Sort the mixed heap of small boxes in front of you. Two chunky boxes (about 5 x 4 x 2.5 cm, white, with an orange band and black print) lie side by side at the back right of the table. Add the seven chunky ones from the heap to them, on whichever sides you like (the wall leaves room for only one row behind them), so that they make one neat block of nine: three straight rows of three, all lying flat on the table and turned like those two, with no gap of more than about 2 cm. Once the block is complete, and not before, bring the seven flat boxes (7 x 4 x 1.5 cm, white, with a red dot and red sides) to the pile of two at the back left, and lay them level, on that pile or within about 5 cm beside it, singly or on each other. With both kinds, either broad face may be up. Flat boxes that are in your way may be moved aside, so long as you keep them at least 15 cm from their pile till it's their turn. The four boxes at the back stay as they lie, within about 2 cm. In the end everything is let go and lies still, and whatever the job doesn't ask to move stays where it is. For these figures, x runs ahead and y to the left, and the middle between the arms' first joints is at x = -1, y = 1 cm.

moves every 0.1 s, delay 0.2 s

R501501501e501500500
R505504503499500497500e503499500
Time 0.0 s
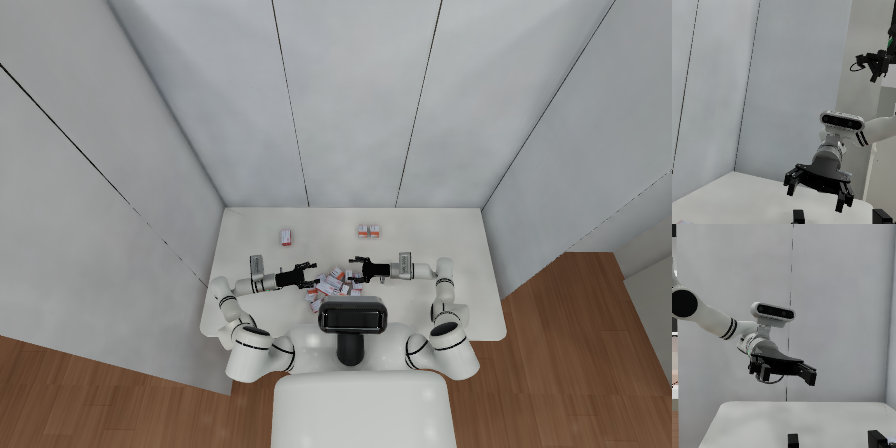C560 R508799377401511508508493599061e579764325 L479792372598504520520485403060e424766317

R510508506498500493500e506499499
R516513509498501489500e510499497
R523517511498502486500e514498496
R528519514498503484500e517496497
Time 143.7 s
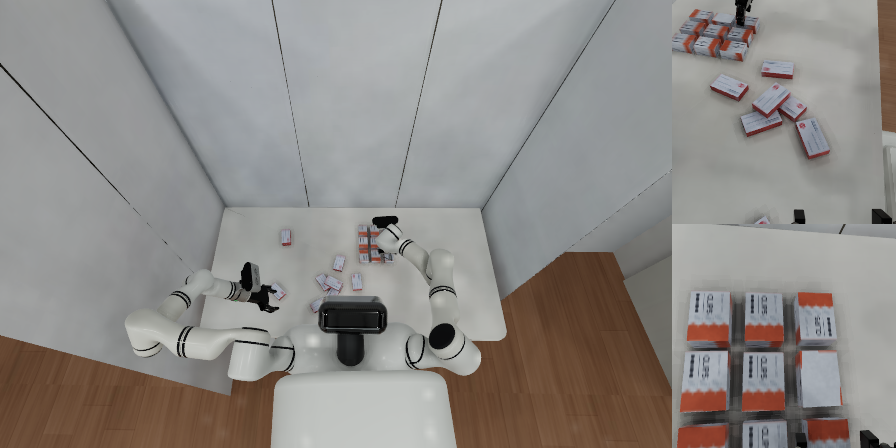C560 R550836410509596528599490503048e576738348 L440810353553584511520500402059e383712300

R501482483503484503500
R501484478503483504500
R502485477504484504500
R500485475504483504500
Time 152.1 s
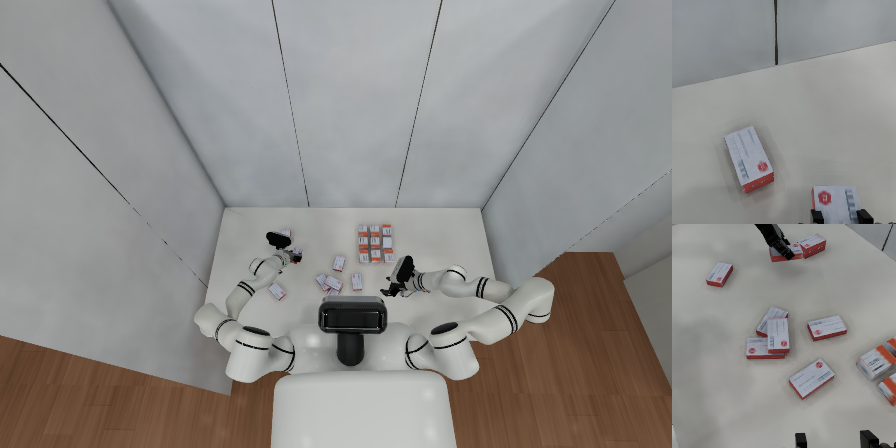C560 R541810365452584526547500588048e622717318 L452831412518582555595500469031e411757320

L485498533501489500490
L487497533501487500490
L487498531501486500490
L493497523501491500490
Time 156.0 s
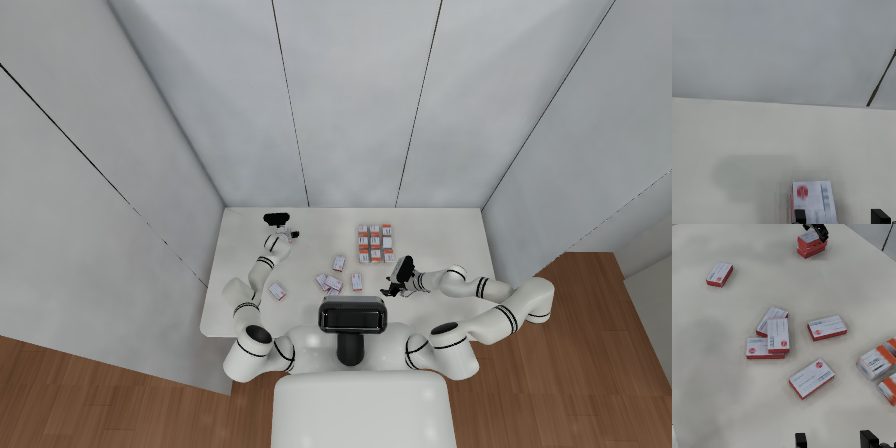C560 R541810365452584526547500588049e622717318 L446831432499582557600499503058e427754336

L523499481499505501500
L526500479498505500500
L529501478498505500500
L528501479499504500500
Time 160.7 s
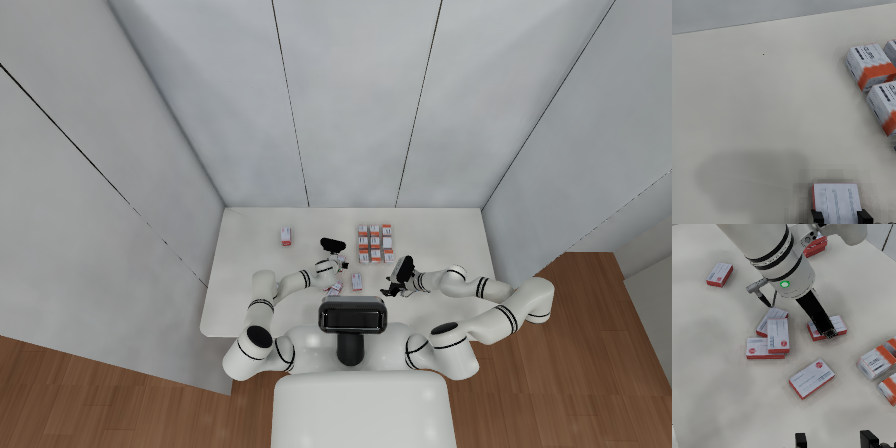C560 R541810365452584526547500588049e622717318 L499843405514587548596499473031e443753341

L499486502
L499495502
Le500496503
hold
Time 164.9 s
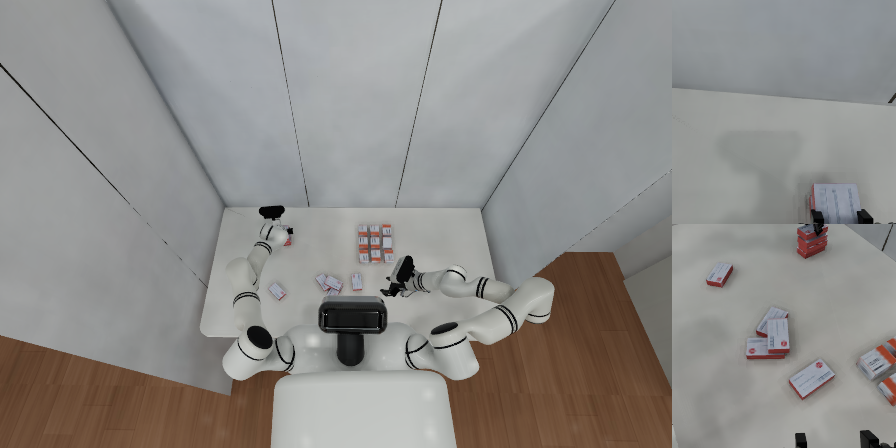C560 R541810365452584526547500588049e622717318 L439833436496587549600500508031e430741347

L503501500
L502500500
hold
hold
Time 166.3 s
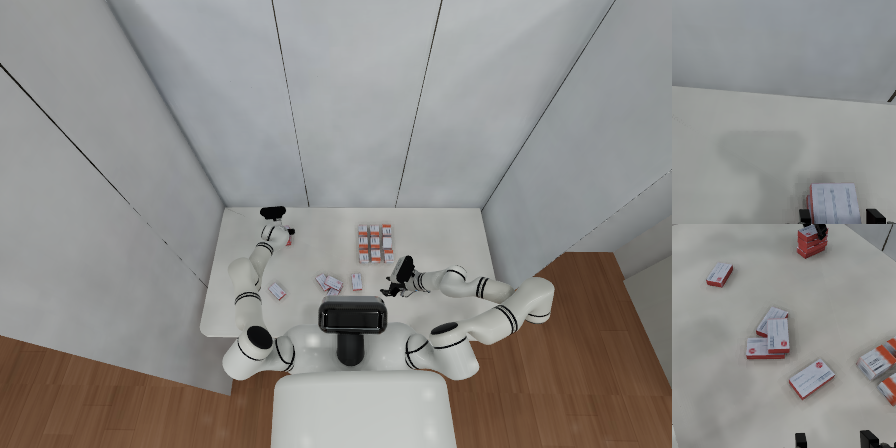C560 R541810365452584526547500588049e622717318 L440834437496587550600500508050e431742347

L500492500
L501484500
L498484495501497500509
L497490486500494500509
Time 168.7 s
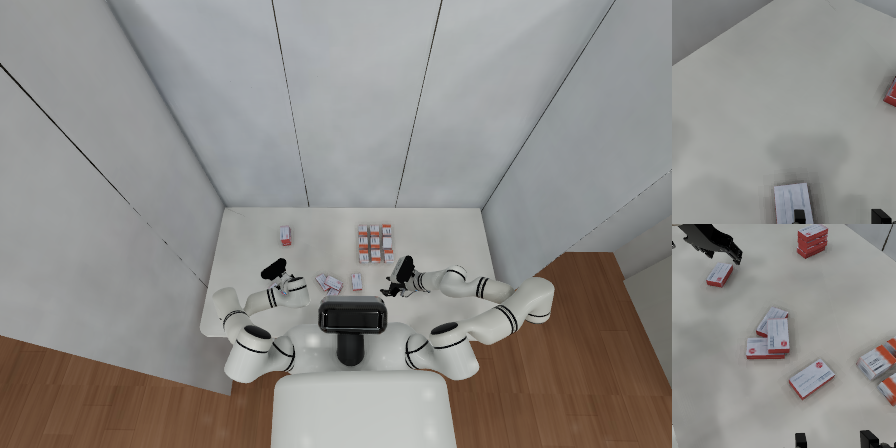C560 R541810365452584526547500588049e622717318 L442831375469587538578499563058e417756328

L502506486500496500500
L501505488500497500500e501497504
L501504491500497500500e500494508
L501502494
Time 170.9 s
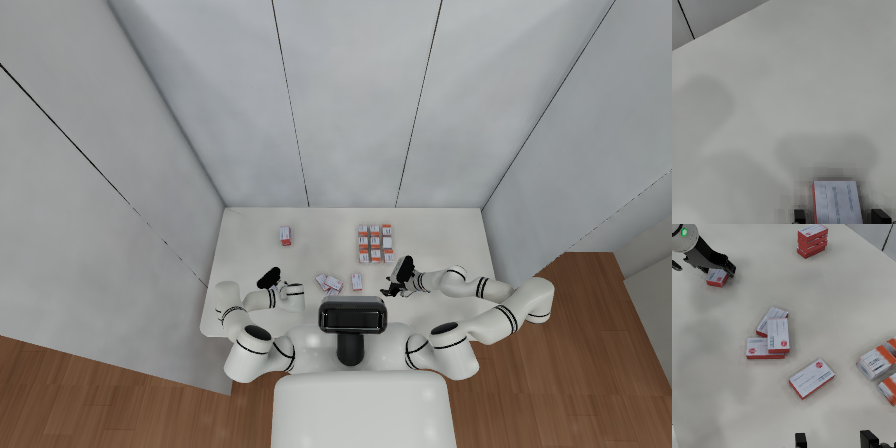C560 R541810365452584526547500588049e622717318 L433844374464587535570500571058e416752332

L501502501500500499463
L500501500500500500474
L501500500500500500486
L501500500500500500486
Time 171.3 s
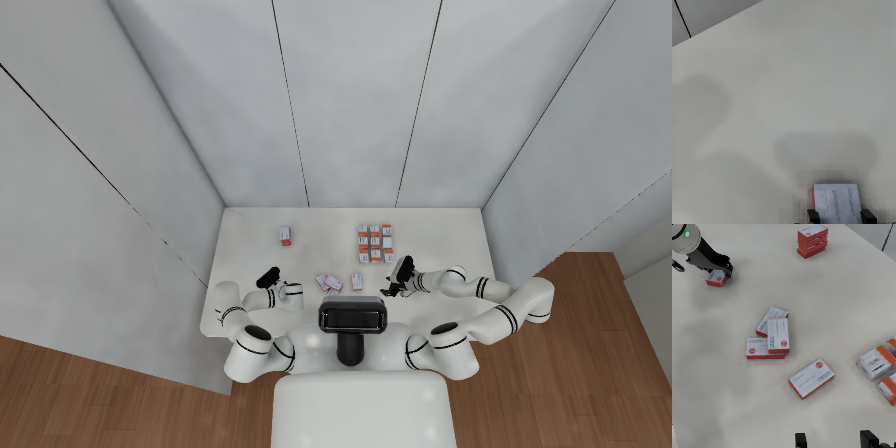C560 R541810365452584526547500588049e622717318 L433845374465587535571500571036e415752332

L501500500500500500486
L501495500
L500490500
L499483501
L498479501
L499486502
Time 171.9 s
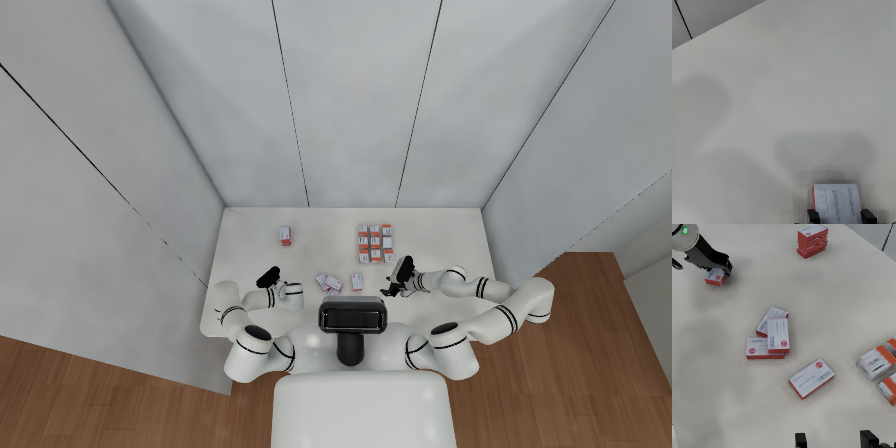C560 R541810365452584526547500588049e622717318 L433842374465587535571500571036e415751332

L498495501
hold
hold
hold
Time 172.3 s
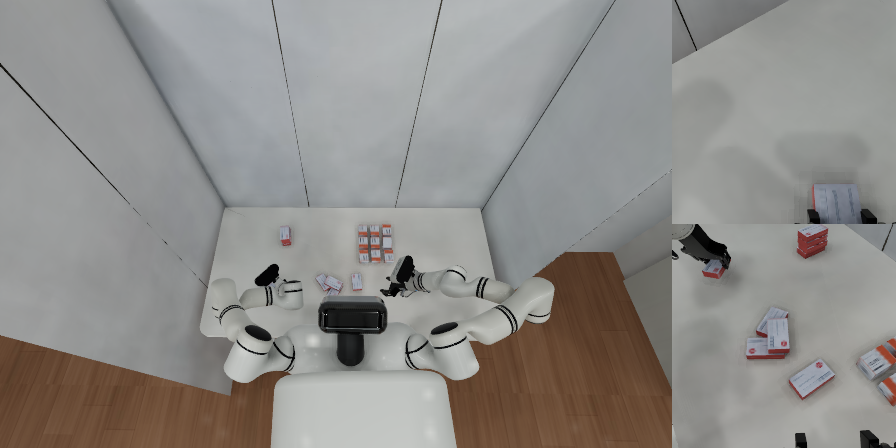C560 R541810365452584526547500588049e622717318 L433837375466587535572500570036e413746334

L500483515500506500490
L502467529500512500490
L503463543502514500490
L503469544501515500490
L503478542501513500490
L502485539501511500490
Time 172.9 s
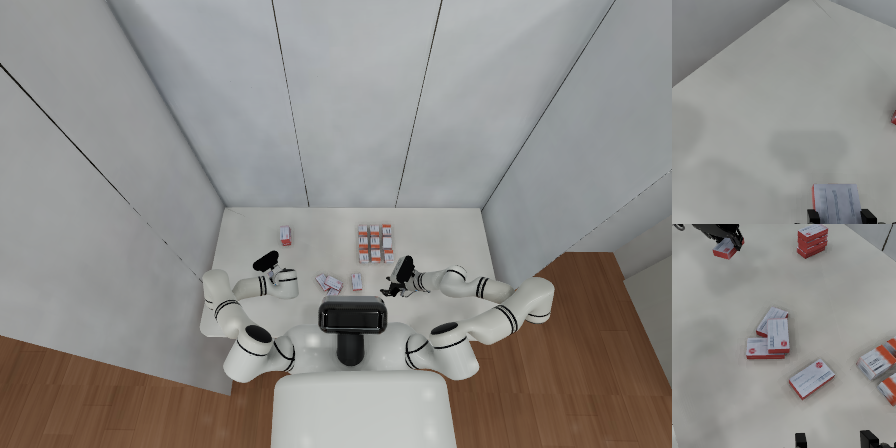C560 R541810365452584526547500588049e622717318 L435826388472587541583501555036e410739337

L503490534501510499490e499492503
L503493535501508499490e502496503
L503497535500507499490
L505497534500508499490
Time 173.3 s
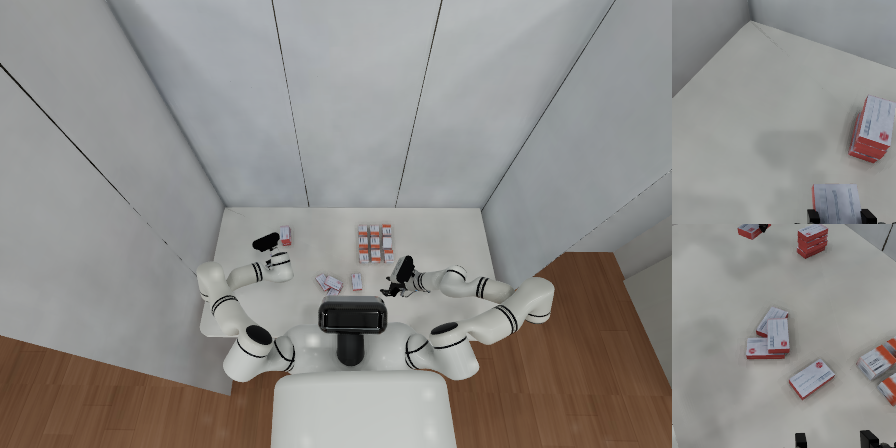C560 R541810365452584526547500588049e622717318 L435822404479587545591501541036e410732341

L507498536501509499490
L505501537501509499490
L506501535501508499490
L507503534501509499490
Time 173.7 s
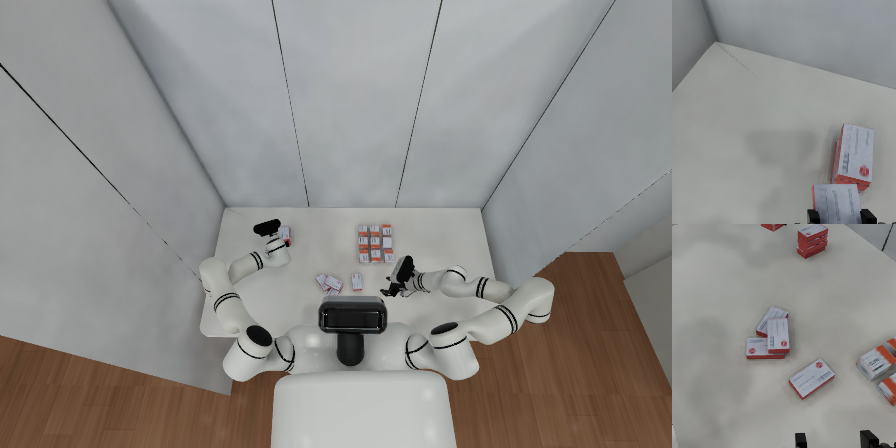C560 R541810365452584526547500588049e622717318 L436821417484587547595501530036e413731343

L508505533500510499490
L506506529500509498490
L506503517501504498490
L505505512501503499490
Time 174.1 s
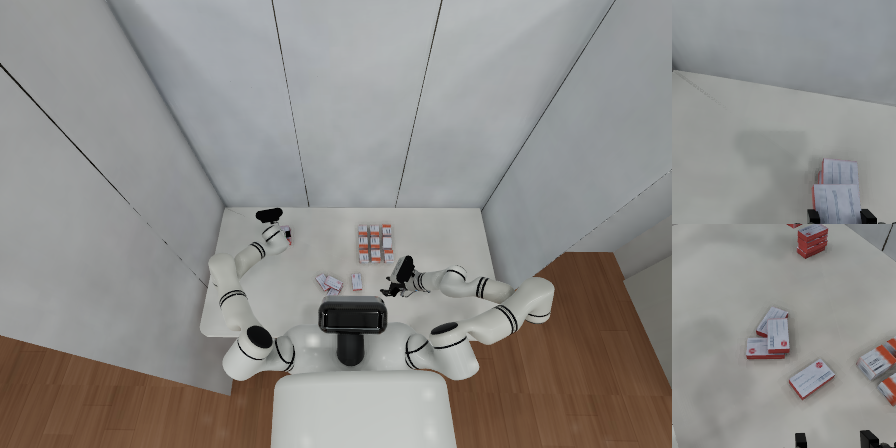C560 R541810365452584526547500588049e622717318 L438823430491587549599501516036e419732346

L505507513500505500490
L504506514500504499490
L505505512501504498490
L504504508501503499490
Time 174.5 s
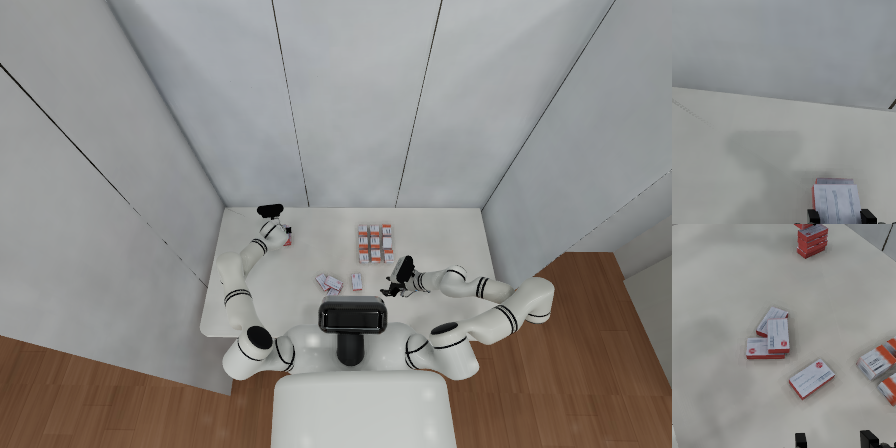C560 R541810365452584526547500588049e622717318 L439826434494587549599501511036e423734348

L503505504
L504505502
L503505501
L502505501
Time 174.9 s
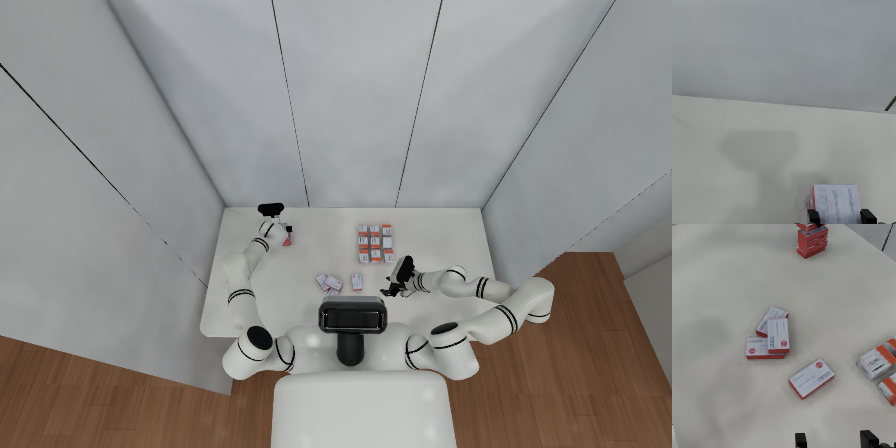C560 R541810365452584526547500588049e622717318 L439828436495587550600501508036e426735348

L502506501
L502505500
L502502501
hold
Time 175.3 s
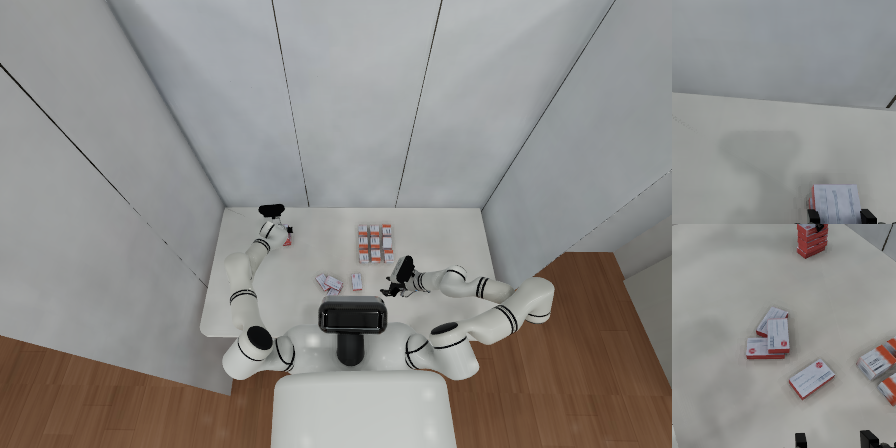C560 R541810365452584526547500588049e622717318 L439830436495587550600501508036e427736348

hold
L502500500
L502500500
hold
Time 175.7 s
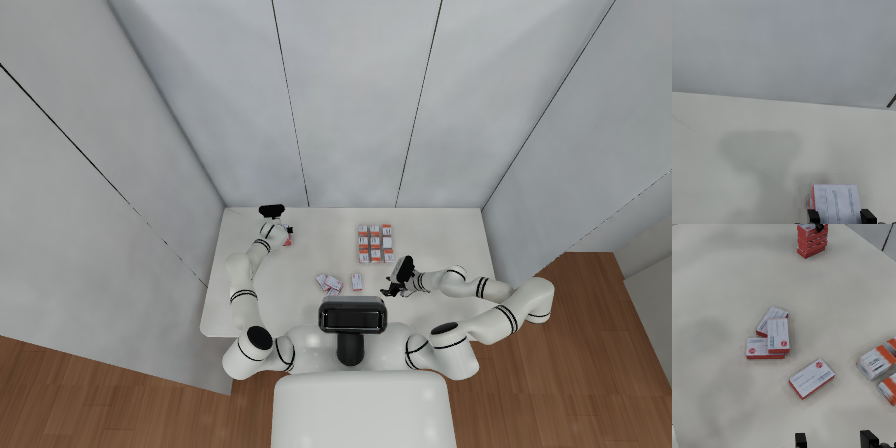C560 R541810365452584526547500588049e622717318 L440830436496587550600500508036e427737348

hold
hold
L499501500500500500515
L499501500500500500515
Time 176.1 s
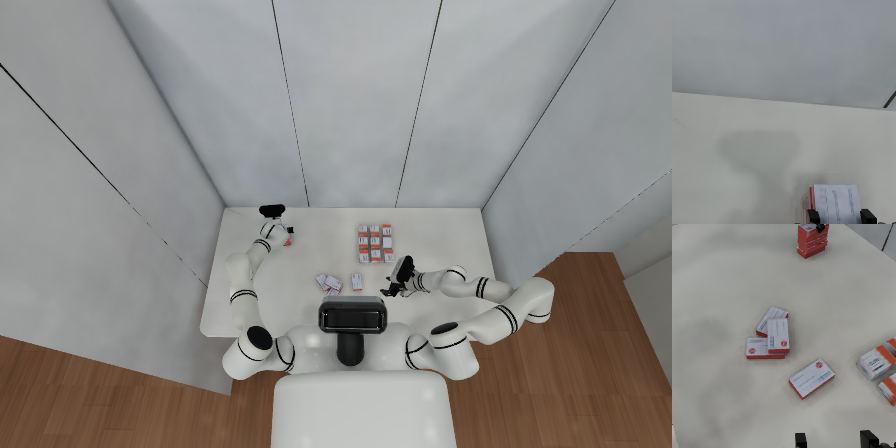C560 R541810365452584526547500588049e622717318 L440830437496586550600500508036e427737348

L500500500500500500512
hold
hold
hold
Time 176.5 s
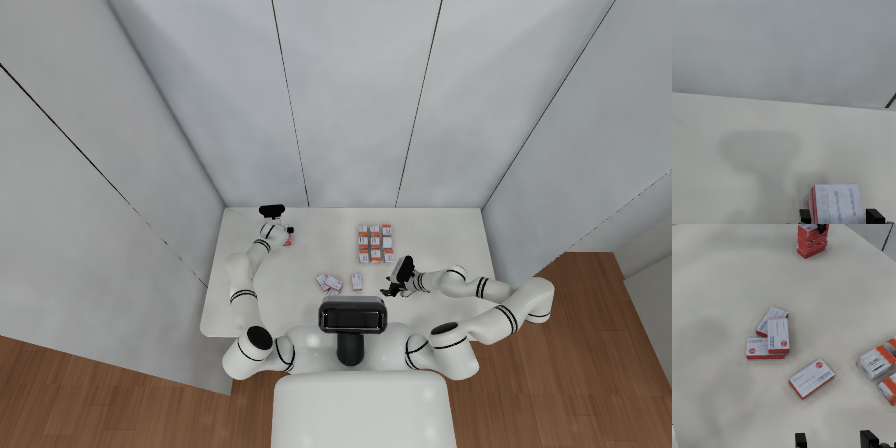C560 R541810365452584526547500588049e622717318 L440830437496586550600500508049e427736348

hold
L500492500
L500484500
L505484494499495500500
L511488487498491499500
L521492481497490499500
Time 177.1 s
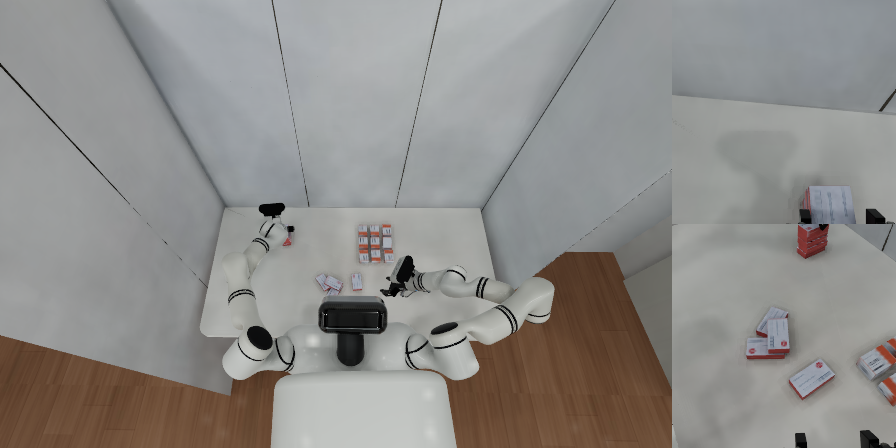C560 R541810365452584526547500588049e622717318 L440826435495587549599499512049e426734349

L522493478497488499500
L519495484498492500500
L520498483498493500500
L522499478497490499500
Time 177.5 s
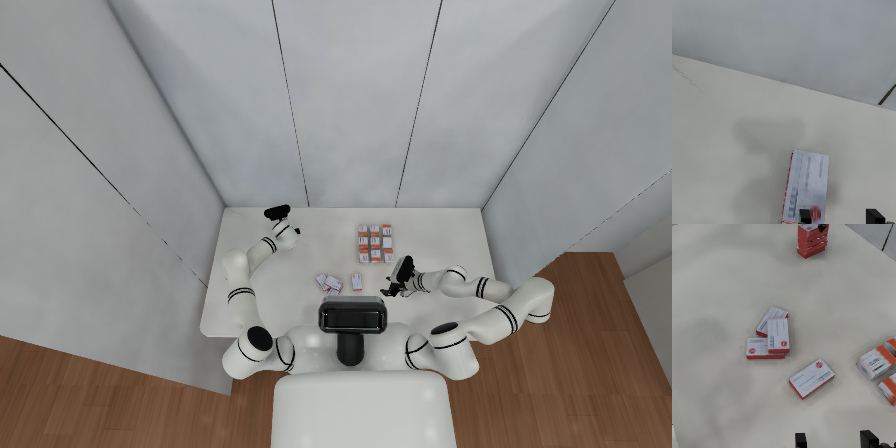C560 R541810365452584526547500588049e622717318 L450823426489589544596497529049e428732350

L526500478497492499500
L524499480498493499500
L526499477498492499500
L527499477498492499500
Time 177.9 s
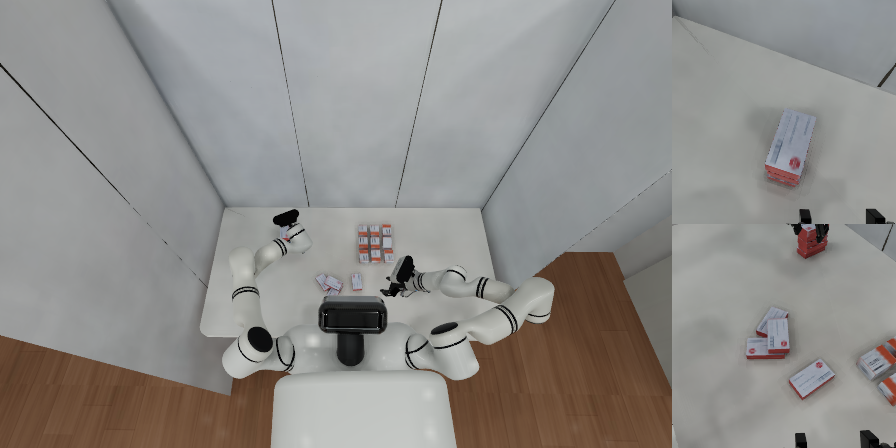C560 R541810365452584526547500588049e622717318 L457824418486591540591496541049e432732351

L527499477498492499500
L527499477498491499500
L527499477498491498500
L527499477498491498500
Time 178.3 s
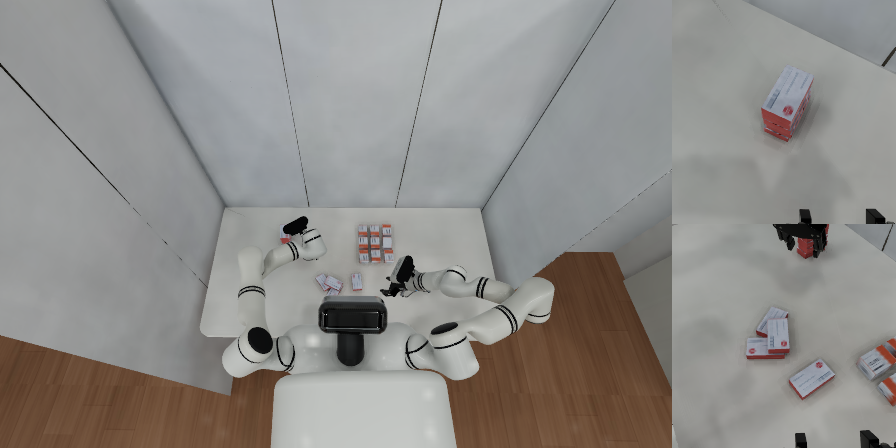C560 R541810365452584526547500588049e622717318 L467824408482592535584496554049e439733352

L527500475497490499500
L528500476497490499500
L528500476497491498500
L527501475497491498500
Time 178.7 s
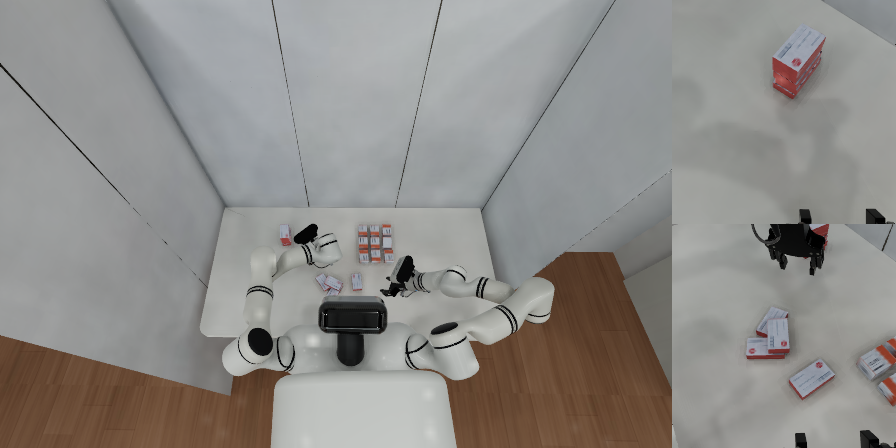C560 R541810365452584526547500588049e622717318 L478824398480594529575496566049e448734352

L526501475497491499500
L527502475497490499500
L527503476498490498500
L525504477498491498500
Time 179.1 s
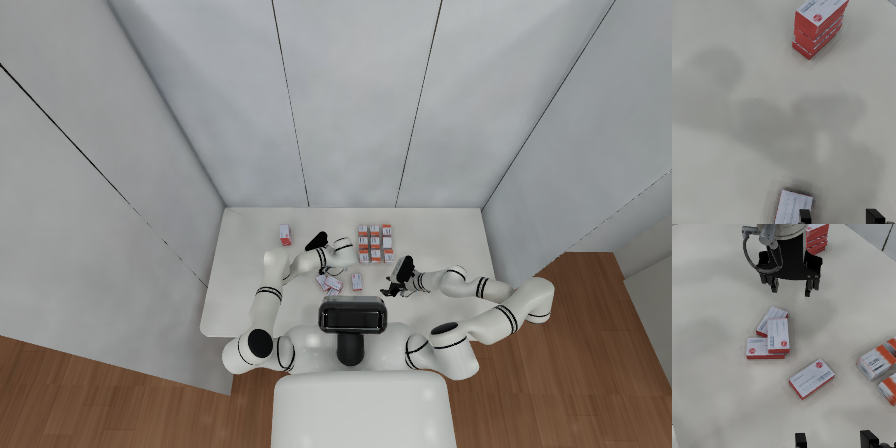C560 R541810365452584526547500588049e622717318 L488824388478595522564497577049e457736351

L515502485498495499500
L512502488498496500500
L511503489499495500500
L514504488499495499500
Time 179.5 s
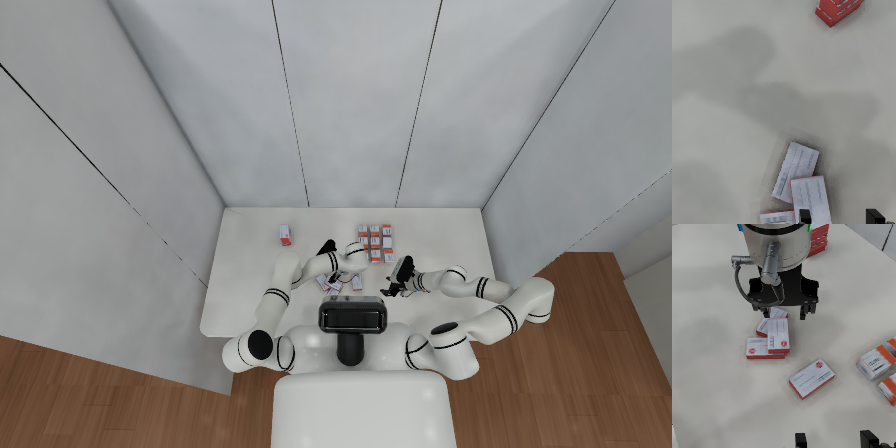C560 R541810365452584526547500588049e622717318 L495825381478596517556498583049e465736349

L510503491499496499500
L508502493499497499500e508493500
L507501494e507492501
L506500497500498500500
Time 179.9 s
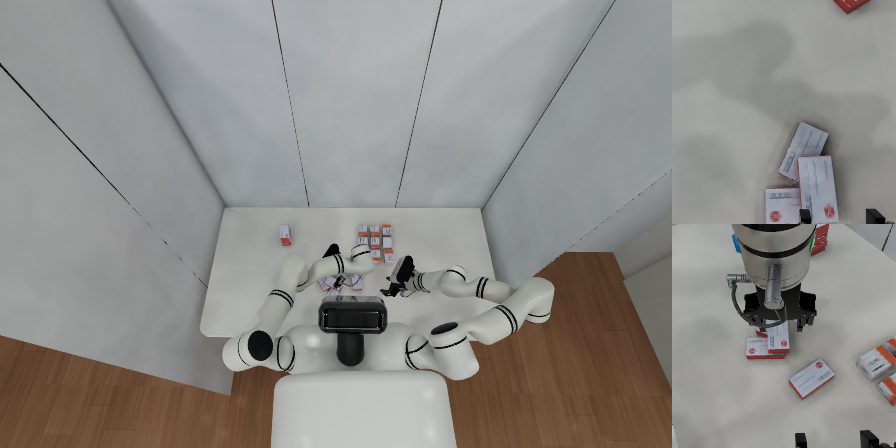C560 R541810365452584526547500588049e622717318 L499827377478597514551499586049e469736347

L505501497
L506501495499498499500
L506501495
L504501497500498499500
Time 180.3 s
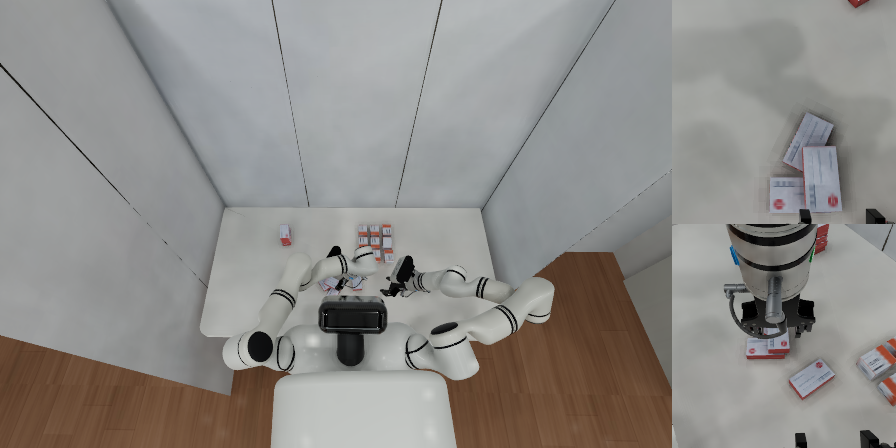C560 R541810365452584526547500588049e622717318 L501827375478597513548499588049e471735347

L503501498e504494501
L502500500e503494501
L501498502
L501499501
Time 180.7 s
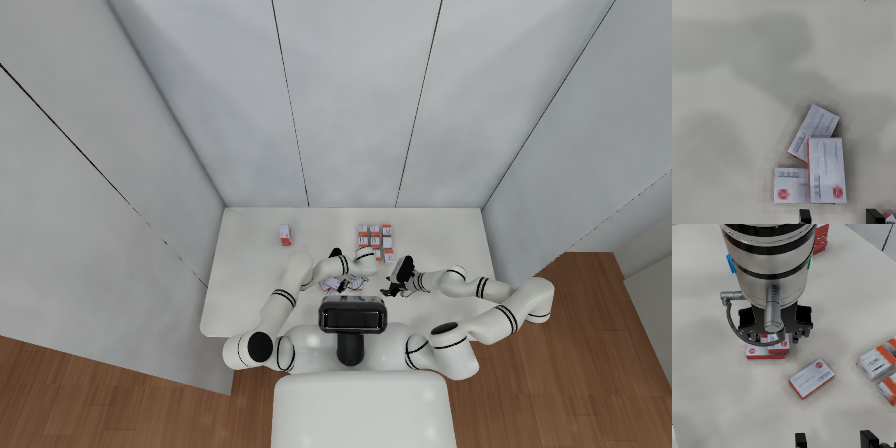C560 R541810365452584526547500588049e622717318 L501828374478597512547499588049e471734347

hold
hold
hold
L492510503
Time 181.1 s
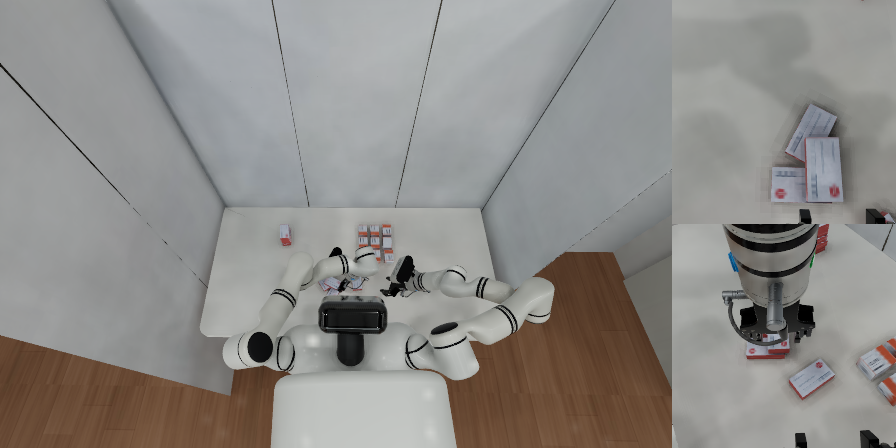C560 R541810365452584526547500588049e622717318 L502827375478597513547499588049e471735347

L485520507
L482524509
L485523507
L489520504
L493518503
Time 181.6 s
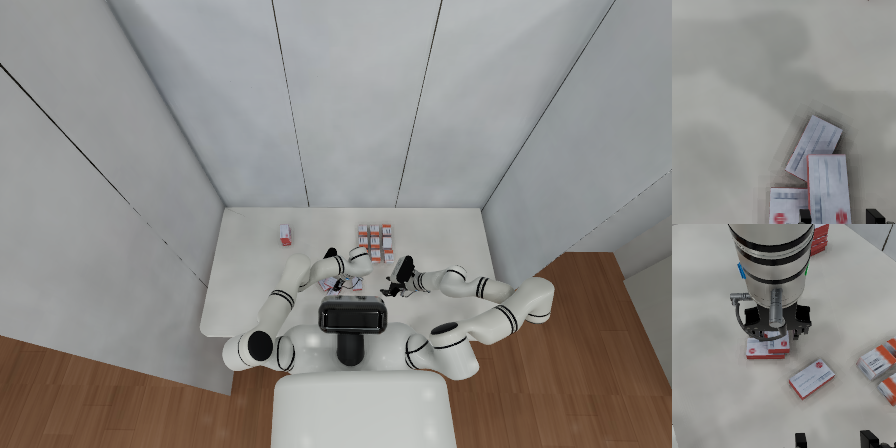C560 R541810365452584526547500588049e622717318 L496836378478597513547499588049e469737347

L497512502e504501498
L498508501e504498500
L500503501500500500472
L500501501500500500472
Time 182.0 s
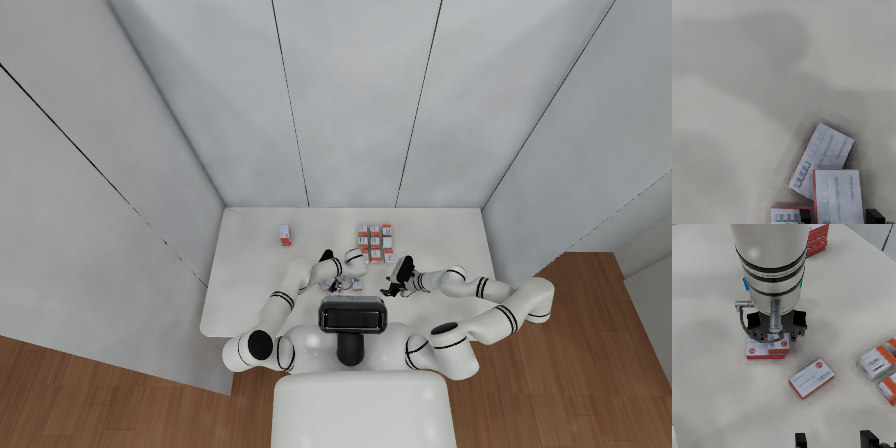C560 R541810365452584526547500588049e622717318 L494841379478597512547499588049e469739346

L501500500500500500481
L501500500500500500492
L501500500500500500492
L501500499500500500492
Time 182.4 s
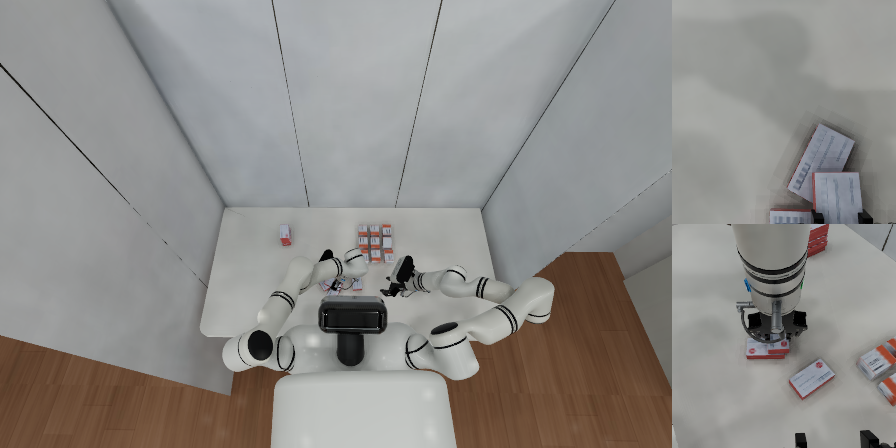C560 R541810365452584526547500588049e622717318 L493841379478597513547499588030e469739346

L501495499
L501490500
L498483502
L499479501
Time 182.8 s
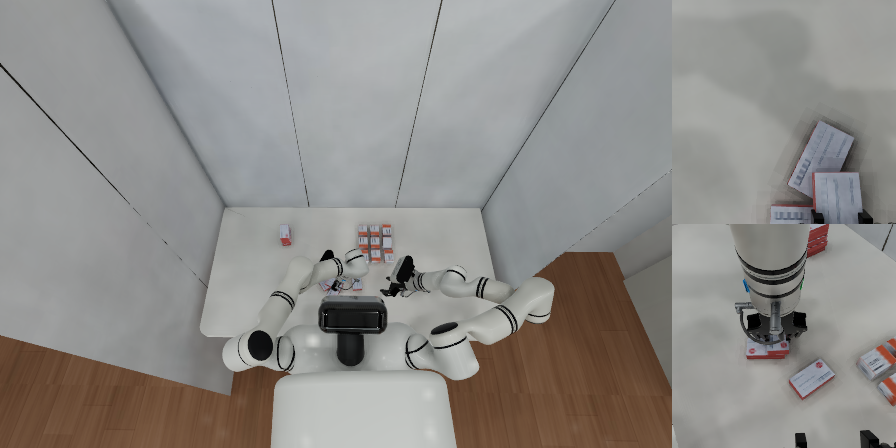C560 R541810365452584526547500588049e622717318 L494839379478597512547499588030e469738347

L498486501
L499495502
hold
hold
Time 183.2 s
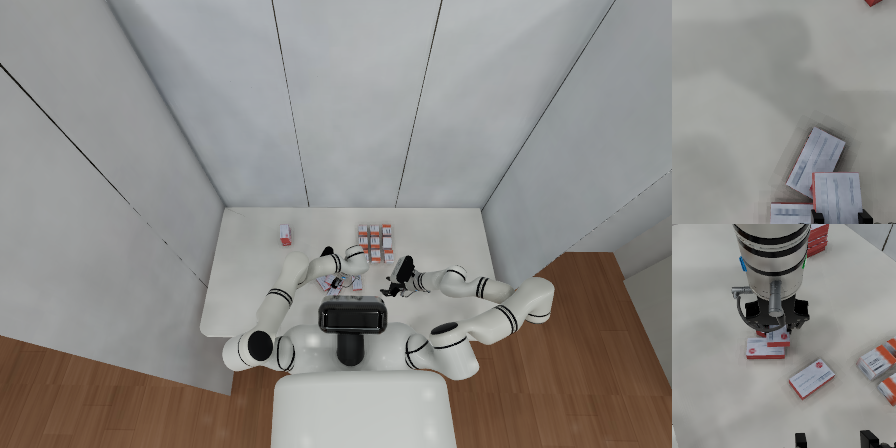C560 R541810365452584526547500588049e622717318 L494834379478597513547499588030e467735349

hold
hold
L487497507500507500490
L475495515500514500490
L476496515501509500490
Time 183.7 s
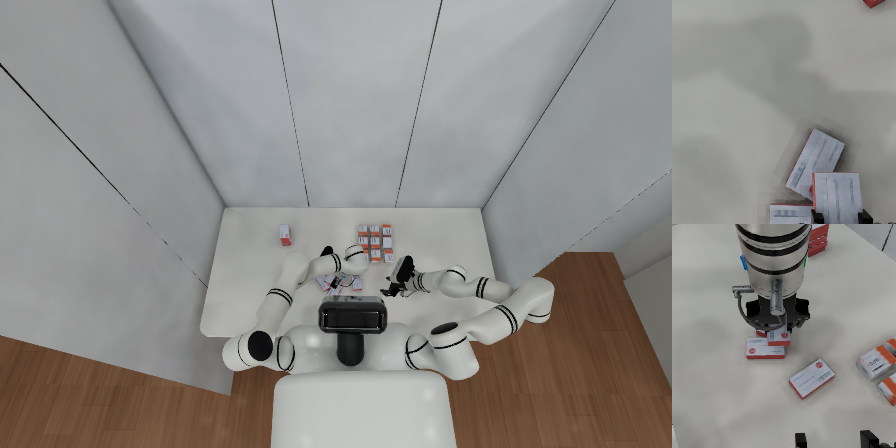C560 R541810365452584526547500588049e622717318 L493834379479597513551500586030e464735349

L478497515501509500490
L474497517500514500490
L475497516500508501490
L476498515500508500490
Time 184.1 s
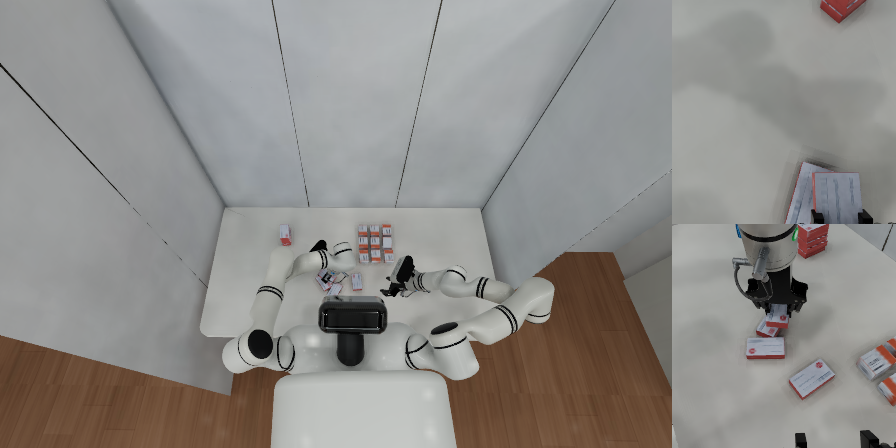C560 R541810365452584526547500588049e622717318 L483832386481597517567500575030e454733352

L474499517500513499490
L473499515501509500490
L474500516501508500490
L473500518500511500490
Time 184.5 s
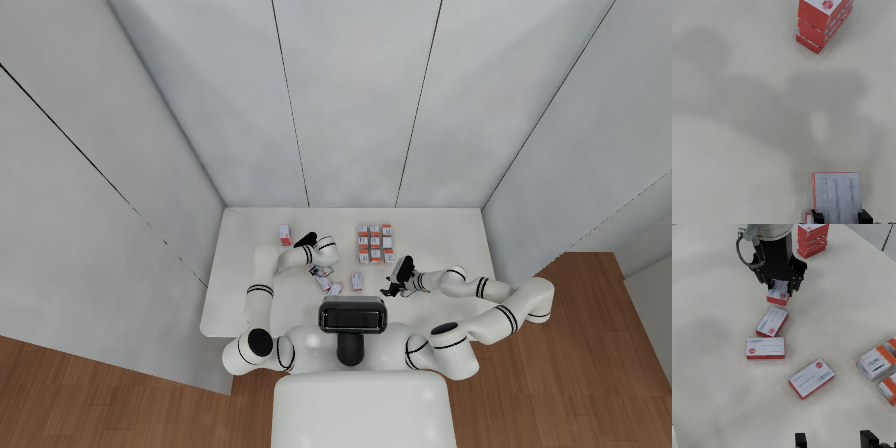C560 R541810365452584526547500588049e622717318 L473831393485597520578499563030e443731353

L471500517500509501490
L472501516501509500490
L470502517500511499490
L471501516500509500490
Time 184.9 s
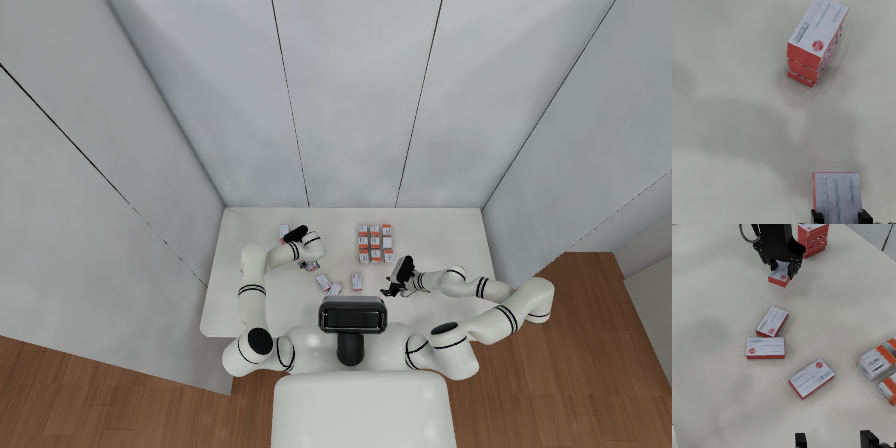C560 R541810365452584526547500588049e622717318 L465831399488597522586499551030e435730353

L473502517501510500490
L472503518500514500490
L476502512500507500490
L481504511501508499490
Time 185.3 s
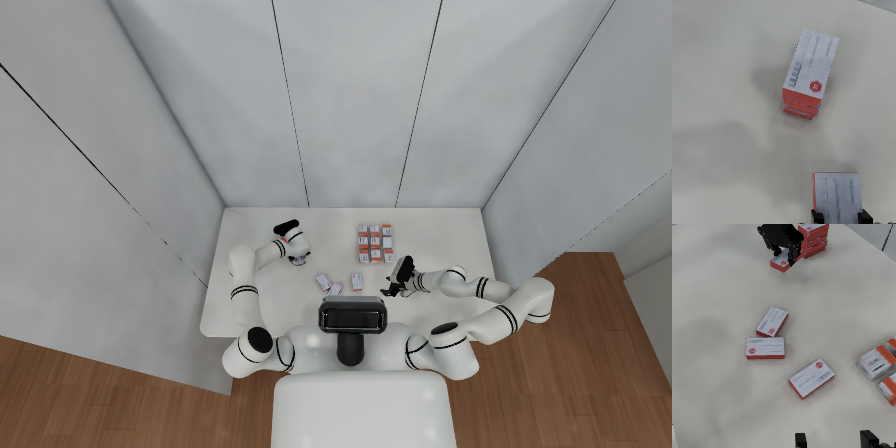C560 R541810365452584526547500588049e622717318 L454832407491597524595501532030e428730351

L480507513500515499490
L473511515500513500490
L479513512500510500490
L487512507500508499490
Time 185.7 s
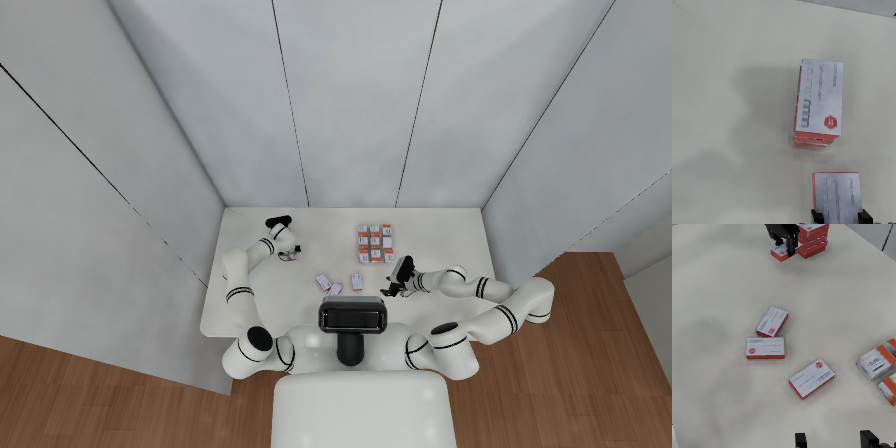C560 R541810365452584526547500588049e622717318 L445834412495597525599501515030e425731350

L494513503500503499490
L498514501
L502513499
L500510500
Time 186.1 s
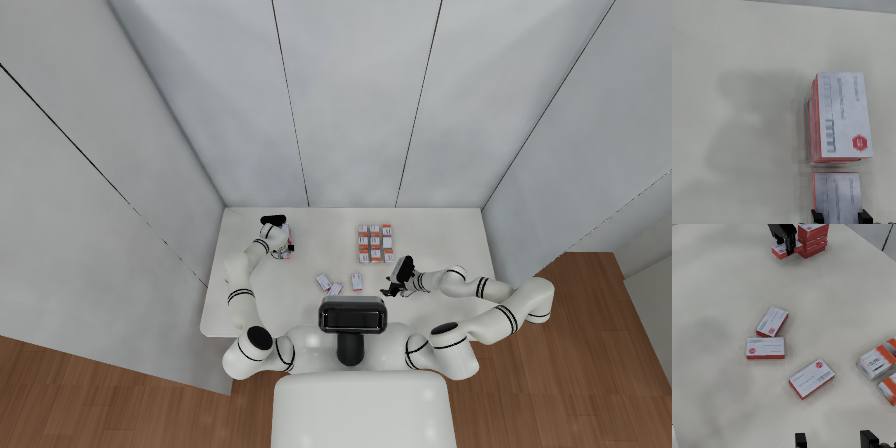C560 R541810365452584526547500588049e622717318 L442839415498597526600500508030e426735349

L499508500
L500507499
L500505499
L500505500
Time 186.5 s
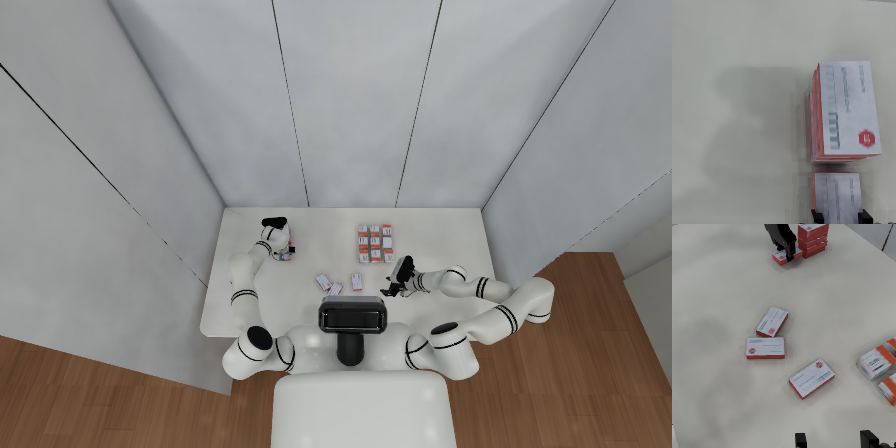C560 R541810365452584526547500588049e622717318 L442843415498597526600500508030e428737348

L499506500
L501506500
L500504500
hold
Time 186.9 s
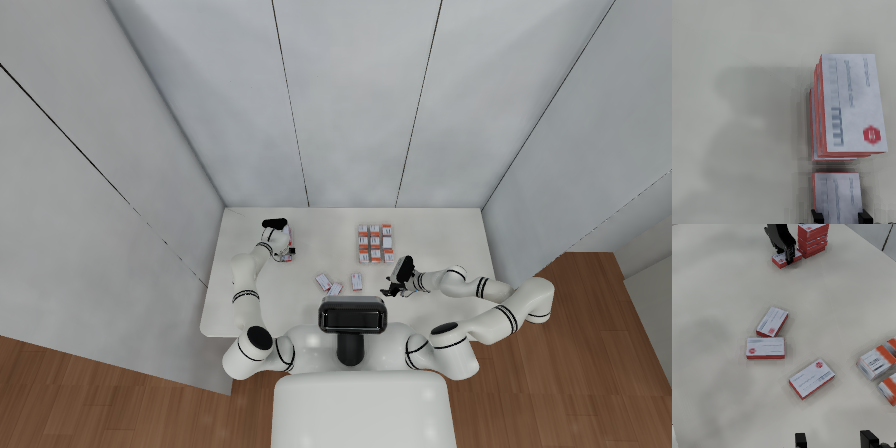C560 R541810365452584526547500588049e622717318 L442845414498597525600500508030e430738348

hold
hold
hold
L500500500500500500521
L500500500500500500521
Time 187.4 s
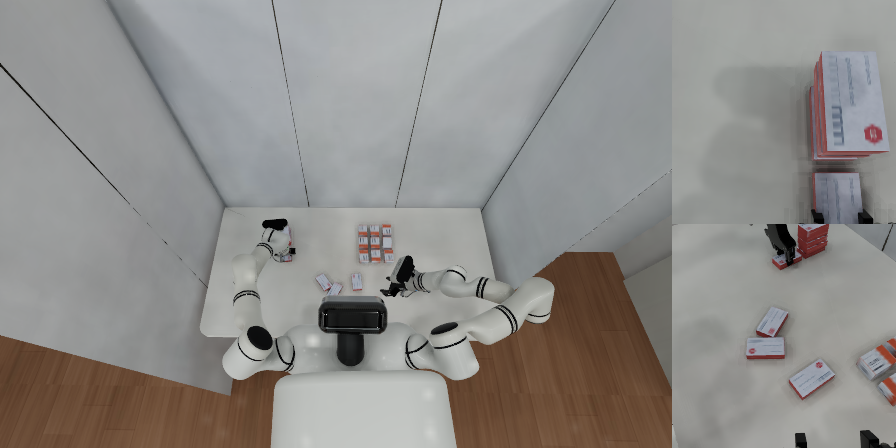C560 R541810365452584526547500588049e622717318 L442845414498597526600500508030e430739348

L500500500500500500516
hold
hold
hold
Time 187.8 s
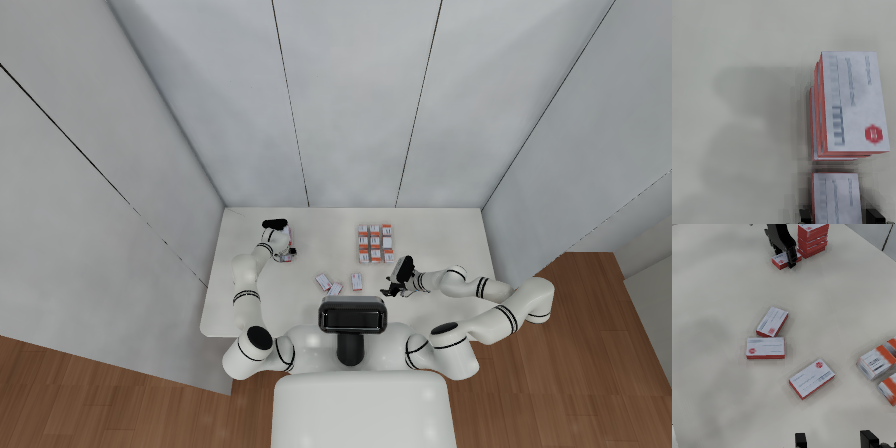C560 R541810365452584526547500588049e622717318 L442845414498597526600500508050e430738348

hold
L500493500
L500486500
L504481494500497501510
L511480488500494501510
L519481484500493501506
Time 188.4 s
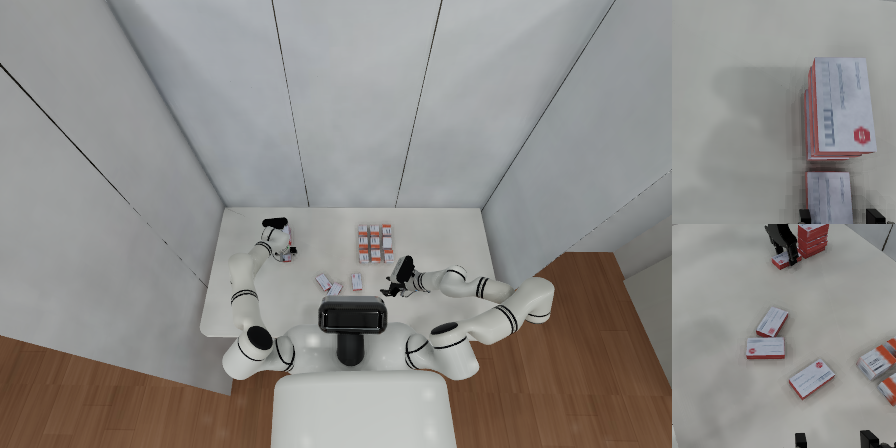C560 R541810365452584526547500588049e622717318 L443841413498597525599499512053e427736348

L520482483501492501500
L516487486500495501500
L516491486500495501500
L521492482500493501500
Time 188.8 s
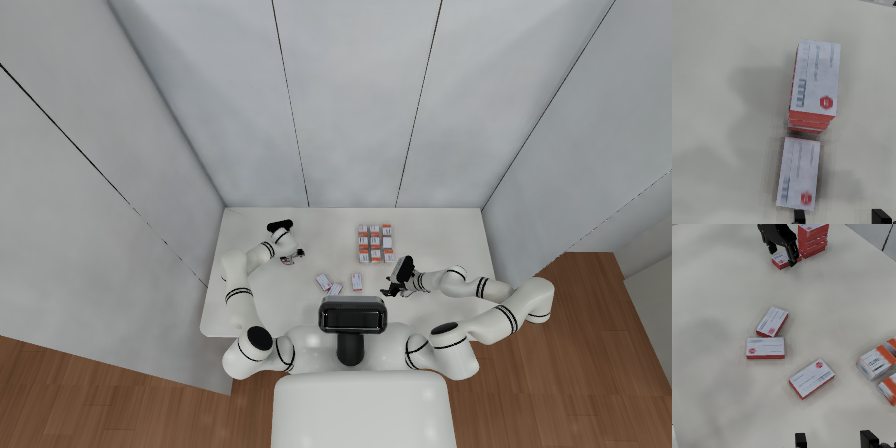C560 R541810365452584526547500588049e622717318 L452835406496597525597499522059e424730349

L522494483500496501500
L522496483501496501500
L524497480501494501500
L523498482500496501500
